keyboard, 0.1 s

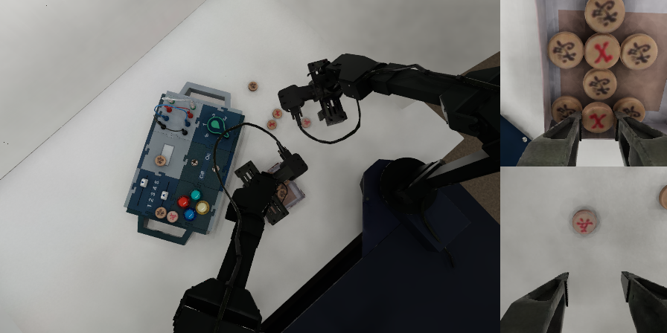R 176 818 290, 0 100 0, -27 0 96, 40. L 22 857 68, 0 100 -2, 58 -1 -82, 24. Camera 904, 0 99 17, 100 0 0

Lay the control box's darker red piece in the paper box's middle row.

L> x3
